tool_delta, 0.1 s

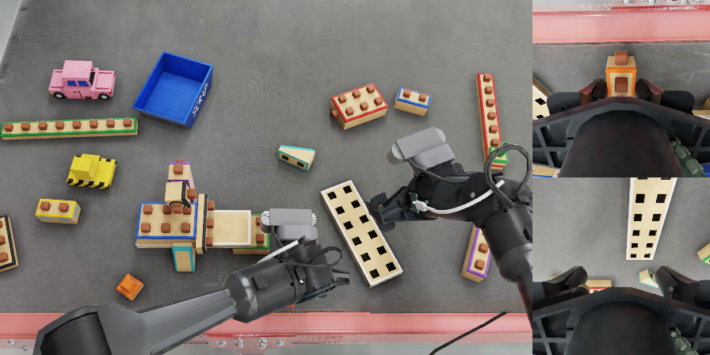R 239 709 344, -20 87 45, -92 0 -40, 83. L 64 793 231, -1 97 24, -100 -1 0, 31. Camera 840, 3 88 47, 100 -3 0

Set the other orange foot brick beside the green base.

R500500500500500500502 L499493488504499501469
